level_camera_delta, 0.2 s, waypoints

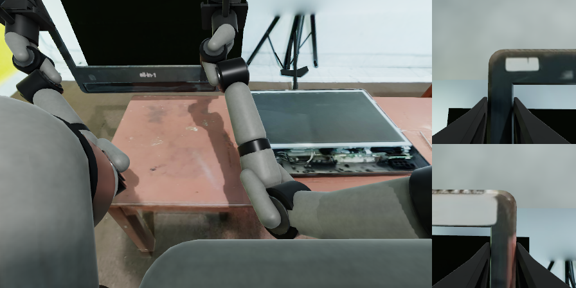R 14 126 615, -5 -47 88, 100 -1 6, 25. L -439 123 600, -4 -60 80, 100 1 5, 25. Base. Camera 482, 0 74 67, 100 -1 0

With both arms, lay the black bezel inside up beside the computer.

R492507492505501500495 L492508493505501500495 B500500501
